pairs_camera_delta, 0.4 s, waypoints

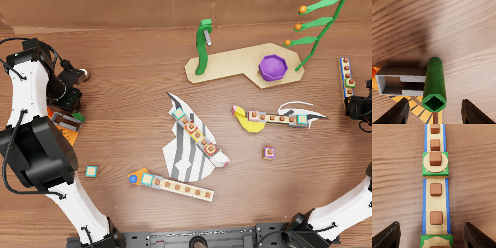R 562 -76 915, 6 -40 91, 100 9 -3, 56. L -357 -54 857, -1 35 94, 95 31 -11, 47. Camera 888, 0 -34 -94

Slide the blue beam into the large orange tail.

R: position x=+0 y=+0 z=+0 rotation rx=-0.1 ry=+0.1 rz=+0.0 grip=-1 | L: position x=+0 y=+3 z=+5 rotation rx=-0.6 ry=+0.5 rz=-0.1 grip=-1
